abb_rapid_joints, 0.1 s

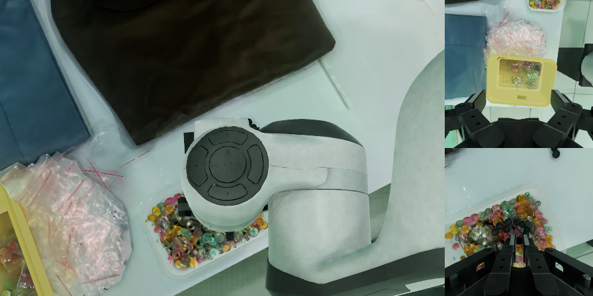R joints 35 5 19 -157 -7 161 40, 226 12 68, 1 -1 -100, -41 -91 0, 9. L joints 1 -41 -1 -154 -1 112 45, 324 308 313, -1 -1 -100, -100 -2 1, 85. Camera 138 66 854, 21 -12 -97, -48 -88 0
T_ROB_R: MoveAbsJ [35.1,4.6,18.8,-157.2,-7.4,161.3,39.9], vmax, fine, tool0;
T_ROB_R: g_MoveTo 8.9;
T_ROB_L: MoveAbsJ [1.0,-41.1,-1.0,-154.3,-1.1,112.3,44.7], vmax, fine, tool0;
T_ROB_L: g_MoveTo 84.9;

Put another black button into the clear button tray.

T_ROB_R: MoveAbsJ [35.0,6.7,18.6,-155.7,-8.0,161.7,39.9], vmax, fine, tool0;
T_ROB_R: g_MoveTo 0.1;
